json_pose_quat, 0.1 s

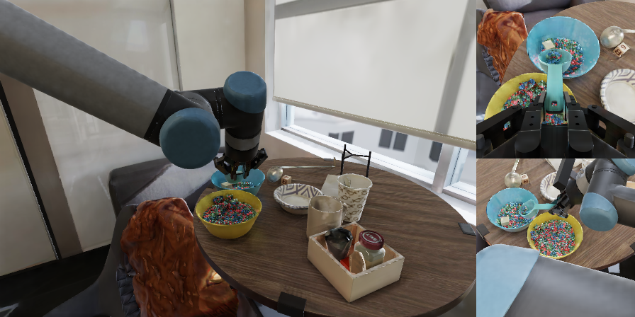R 605 -217 155, 42 38 -82, 74 -66 7, 20. Camera 85 -599 462, 74 55 -38, 58 -81 -4
{"arm": {"position": [0.605, -0.217, 0.155], "rotation": [0.090, -0.868, -0.399, -0.282], "gripper": 0.020}}

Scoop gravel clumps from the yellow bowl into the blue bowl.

{"arm": {"position": [0.621, -0.198, 0.163], "rotation": [0.033, -0.887, -0.400, -0.230], "gripper": 0.000}}
